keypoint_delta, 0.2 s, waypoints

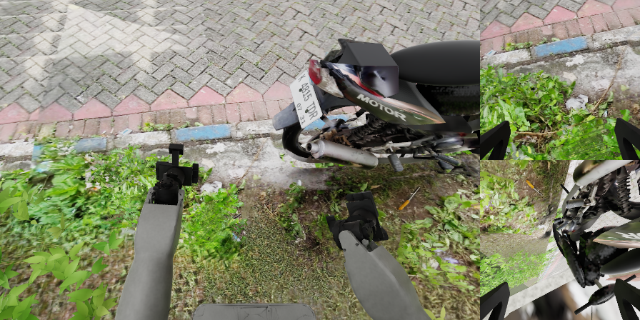R 389 673 249, 63 60 49, -27 -42 86, 90. L -207 720 433, -5 60 80, 99 11 -3, 89. Base. Camera 1390, 0 84 54, 100 0 0

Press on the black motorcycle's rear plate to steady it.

R500500500499498504501502496 L500500500496499500504501500 B509505498
